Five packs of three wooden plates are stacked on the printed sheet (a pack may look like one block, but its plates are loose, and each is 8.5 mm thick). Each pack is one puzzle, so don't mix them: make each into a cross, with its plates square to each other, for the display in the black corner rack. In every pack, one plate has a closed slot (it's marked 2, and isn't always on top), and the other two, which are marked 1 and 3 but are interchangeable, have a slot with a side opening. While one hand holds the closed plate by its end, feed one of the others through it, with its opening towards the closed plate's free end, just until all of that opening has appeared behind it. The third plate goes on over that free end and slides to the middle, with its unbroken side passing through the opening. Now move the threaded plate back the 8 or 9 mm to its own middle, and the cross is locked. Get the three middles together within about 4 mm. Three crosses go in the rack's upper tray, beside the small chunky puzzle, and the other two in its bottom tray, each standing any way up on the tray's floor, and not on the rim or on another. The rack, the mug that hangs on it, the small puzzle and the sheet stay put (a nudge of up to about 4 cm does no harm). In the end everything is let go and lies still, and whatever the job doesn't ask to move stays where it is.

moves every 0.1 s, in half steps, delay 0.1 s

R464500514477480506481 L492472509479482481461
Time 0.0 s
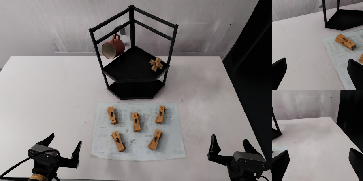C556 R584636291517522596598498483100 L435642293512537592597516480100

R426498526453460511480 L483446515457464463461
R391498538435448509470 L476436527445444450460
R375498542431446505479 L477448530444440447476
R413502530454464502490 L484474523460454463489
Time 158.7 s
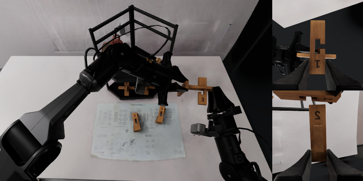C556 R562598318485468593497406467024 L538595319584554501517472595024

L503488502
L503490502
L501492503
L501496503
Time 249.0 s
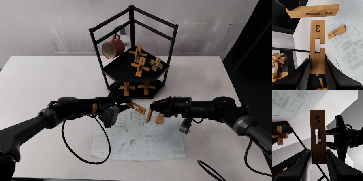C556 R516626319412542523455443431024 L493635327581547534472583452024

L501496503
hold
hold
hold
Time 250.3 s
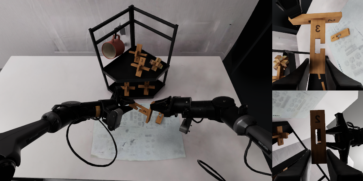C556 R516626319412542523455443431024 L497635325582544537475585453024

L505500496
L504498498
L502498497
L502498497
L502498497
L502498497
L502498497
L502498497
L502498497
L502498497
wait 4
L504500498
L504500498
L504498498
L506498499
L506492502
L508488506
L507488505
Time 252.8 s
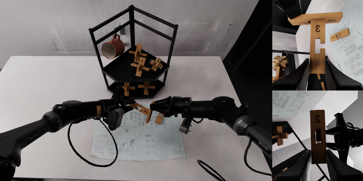C556 R516626319412542523455443431024 L497635325582545536474584453024

L508490503
L506492502
L504494501
L503494499
L503496499
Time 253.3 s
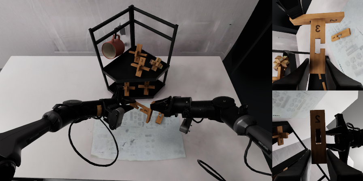C556 R516626319412542523455443431024 L497634326582545536475584453024

L503496499
L496500502
L494500505
L494500505
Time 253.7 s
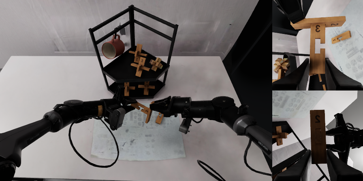C556 R516626319412541522456443431024 L499634325583544535475585453024

L494500505
L495500504
L496500502
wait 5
L499504497498498496490
L500508493494496491490
L501510491492496490490
L508506489495498494490
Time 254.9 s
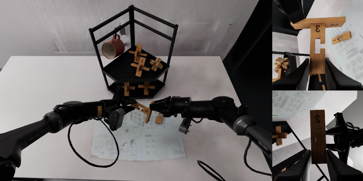C556 R515626319412541522456443431024 L498634324583542536478585452024

L514504488
L515502489
L518502488
L519500487
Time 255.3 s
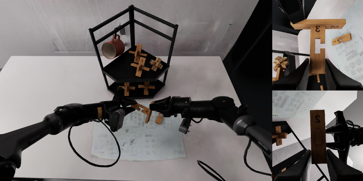C556 R515626319412541522456443431024 L499634324583541537480584450024

L519500487
L519500487
L522500486
L521500488
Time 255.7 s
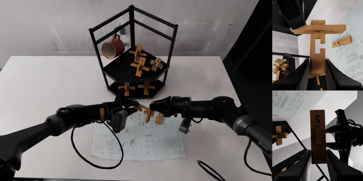C556 R516626319412541522456443431024 L501634323583541537480584450024

L521498488
L521496488
L521496488
L521496488
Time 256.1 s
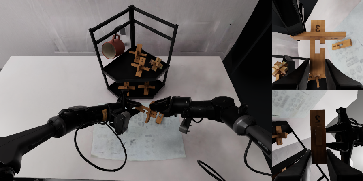C556 R516626319412541522456443431024 L504634321583542537480584450024

L521496488
L521496488
L521498488
L522500486500502500490
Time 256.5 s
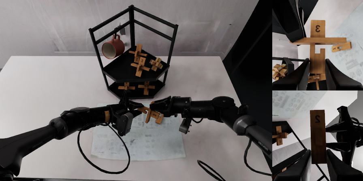C556 R516626319412541522456443431024 L506634320583542537480584449024

L519502487
L514502490
L510502492
L507502493
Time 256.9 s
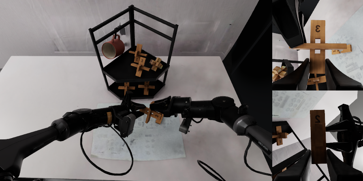C556 R516626319412541522456443431024 L507634319583541537481584449024

L506502495
L506502495
L506502495
L506502495
L504502498
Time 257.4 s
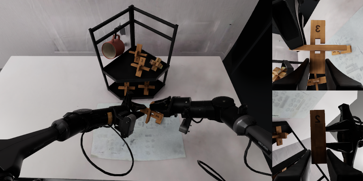C556 R516626319412542522456443431024 L508634318584541536480584449024

hold
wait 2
L501502498
L503502499
hold
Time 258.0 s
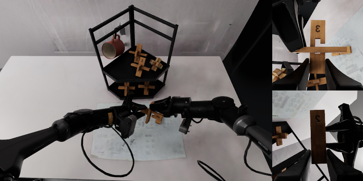C556 R515626319412542522456443431024 L509634318584541536480584450024

hold
hold
hold
L500502500498498499517
L500502500498498499517
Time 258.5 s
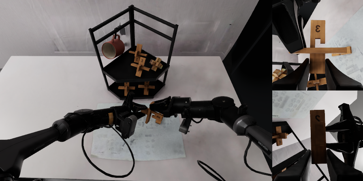C556 R516626319412542522456443431024 L509634318584542536480584450027

L499502502498498499511
R498496496 L496504502
R498496496 L496504502
R498496496 L497504501
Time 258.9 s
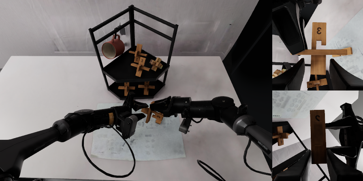C556 R516627320412542523455443431024 L509633318584541536480584450040

R498496496 L497504501
R498496496 L497504501
R498496496 L491500496
R498496496 L486498493
R498496496 L460484509498494499500
R499496497 L437474527495488497500
R528524502518496474490 L458450568486464488500
R559552507537494447490 L489432600478444480500
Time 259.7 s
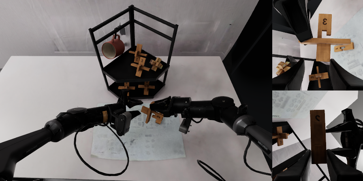C556 R516627319413543522455445430024 L502629322582540542487583446040

R590566518553494427490 L518422610469430471500
R606566530559494419490 L528422607460424463500
R614550536561490416490 L531456585449426462500
R617538538561488416490 L532484569443428463500
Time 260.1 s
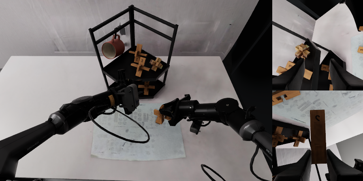C556 R530637321434567534446489417024 L507616339568535565525572435040

R618518541563486417490 L538522546435432467500
R617506542563484417490 L542548531433434470500
R615486546563484417490 L546584508428436477500
R612474546561482416490 L548608490427438483500
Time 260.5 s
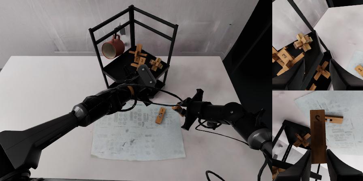C556 R548640326462576552461537416024 L515621345550549571560539431040

R606456544561478416490 L551632462425438489500
R598444544561476416490 L550646445425440496500
R586430541561476416490 L544650426430442503500
R576420538559474415490 L538648414437446507500
